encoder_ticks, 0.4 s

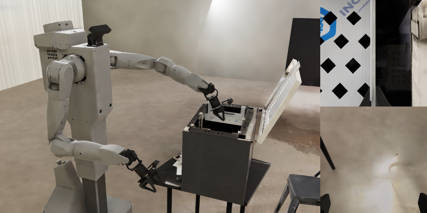R joints 7 -8 0 98 0 -40 0, 589 -279 107, 78 -6 -62, 2 -99 13, 89. L joints 81 36 -91 -66 122 42 -42, 833 217 335, 49 0 -87, 0 -100 0, 3. Torso joints -205. Base. Camera 1066 -1493 1030, -33 88 -34, 94 35 0
2125,1954,2052,3162,2045,1597,2049,89,2967,2461,1012,1296,3431,2529,1571,3,-205,0,0,2048

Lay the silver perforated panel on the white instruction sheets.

2125,1954,2052,3162,2045,1597,2049,89,2978,2443,1022,1285,3465,2536,1531,0,-205,0,0,2048
